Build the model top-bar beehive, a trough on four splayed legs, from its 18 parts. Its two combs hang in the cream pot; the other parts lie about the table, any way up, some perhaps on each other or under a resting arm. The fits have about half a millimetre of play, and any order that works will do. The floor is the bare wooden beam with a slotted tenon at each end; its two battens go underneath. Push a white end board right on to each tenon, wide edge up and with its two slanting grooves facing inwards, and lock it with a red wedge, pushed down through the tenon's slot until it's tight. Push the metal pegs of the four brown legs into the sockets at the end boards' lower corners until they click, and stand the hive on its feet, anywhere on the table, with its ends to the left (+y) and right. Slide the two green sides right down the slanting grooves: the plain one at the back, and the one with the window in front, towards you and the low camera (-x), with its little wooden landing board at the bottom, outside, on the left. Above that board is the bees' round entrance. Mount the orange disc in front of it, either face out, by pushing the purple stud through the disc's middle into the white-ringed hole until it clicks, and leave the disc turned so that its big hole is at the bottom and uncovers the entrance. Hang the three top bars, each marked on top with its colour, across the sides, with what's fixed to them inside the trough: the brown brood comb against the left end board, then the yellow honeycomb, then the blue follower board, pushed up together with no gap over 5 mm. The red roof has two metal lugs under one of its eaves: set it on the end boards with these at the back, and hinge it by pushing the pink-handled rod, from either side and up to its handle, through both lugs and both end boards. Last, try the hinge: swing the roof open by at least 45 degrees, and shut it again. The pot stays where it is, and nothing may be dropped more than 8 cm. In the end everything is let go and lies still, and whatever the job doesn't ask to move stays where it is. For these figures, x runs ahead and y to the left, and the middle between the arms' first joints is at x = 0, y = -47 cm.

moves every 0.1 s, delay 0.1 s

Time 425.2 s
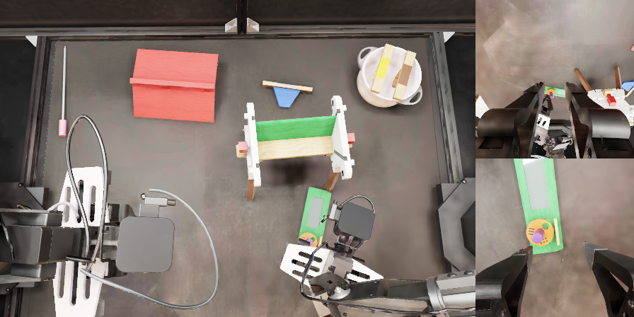C578 R533665243511596524592500461055 L466618249530595501498500600021

R496498503500522501500
R495498502499521501500
R496499502499522501500
R496499502499522501500
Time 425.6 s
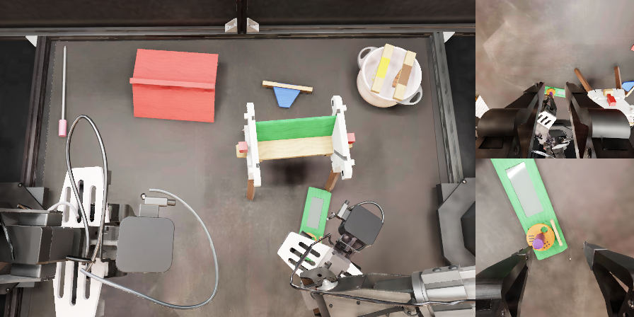C578 R533666243515596522581500442055 L466618249530595501498500600021

R496499502500521501500
R496499502500521501500
R496499502499522501500
R497499502499522501500
